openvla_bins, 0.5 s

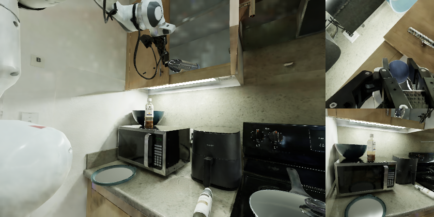R 15 -274 799, 21 69 70, -34 -62 71, 32. Camera 377, 2 -100 5

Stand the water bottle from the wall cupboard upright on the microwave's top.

102 107 87 128 130 128 0
